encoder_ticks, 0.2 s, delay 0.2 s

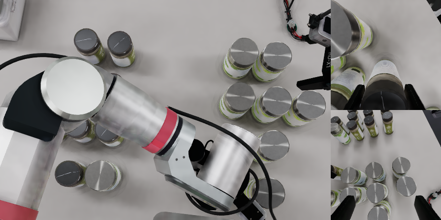R joints -77 -76 59 -73 51 -71 18, 428 -227 246, -1 64 -77, 98 -14 -13, 87. L joints -104 17 -94 -100 -102 -62 -71, 186 -95 112, -9 -10 -99, -77 64 0, 57. Camera 170 14 967, 18 2 -98, 12 -99 0
1175,1188,2721,1217,2633,1241,2247,87,860,2237,984,911,891,1347,1243,57

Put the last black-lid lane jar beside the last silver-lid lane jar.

1175,1188,2721,1217,2633,1241,2247,88,863,2276,993,870,887,1336,1240,43
